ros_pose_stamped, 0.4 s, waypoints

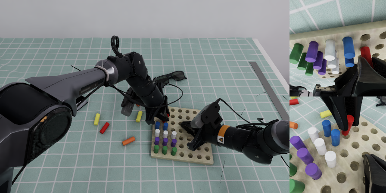R 331 -114 25, 58 60 -55, 71 -70 -1, 0. L 351 -46 50, -12 -48 -87, 97 -26 1, 12. Camera 25 32 554, 63 -2 -78, -2 -100 2
right_pose: {position: {x: 0.3309, y: -0.1136, z: 0.0252}, orientation: {x: -0.813, y: -0.340, z: -0.435, w: 0.187}}
right_gripper: {position: 0.0000}
left_pose: {position: {x: 0.3515, y: -0.0459, z: 0.0505}, orientation: {x: 0.768, y: 0.586, z: -0.202, w: 0.161}}
left_gripper: {position: 0.0117}

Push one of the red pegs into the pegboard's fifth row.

right_pose: {position: {x: 0.3292, y: -0.1154, z: 0.0213}, orientation: {x: -0.822, y: -0.342, z: -0.417, w: 0.181}}
left_pose: {position: {x: 0.3494, y: -0.0479, z: 0.0425}, orientation: {x: 0.768, y: 0.586, z: -0.202, w: 0.160}}
left_gripper: {position: 0.0000}
